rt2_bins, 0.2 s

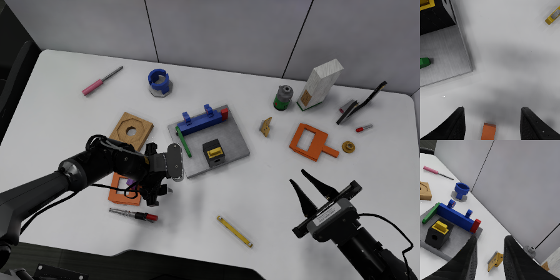R 292 -193 267, 74 65 -20, 66 -63 40, 21. L 290 93 104, 9 -33 -94, -97 -25 0, 46. Camera 101 -46 870, 38 6 -92, 16 -99 0

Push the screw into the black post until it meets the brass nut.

0 128 128 128 128 128 128 202 109 142 126 132 133 115 137
